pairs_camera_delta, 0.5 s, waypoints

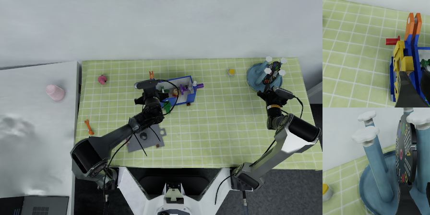R 539 -98 984, 22 -76 62, 94 34 9, 24. L -47 -70 898, -10 -41 91, 98 -21 1, 20. Camera 999, -6 -33 -94

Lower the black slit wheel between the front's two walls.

R: position x=+5 y=-23 z=+11 rotation rx=+0.7 ry=+0.8 rz=-0.2 grip=-1 | L: position x=+0 y=+0 z=+0 grip=-1
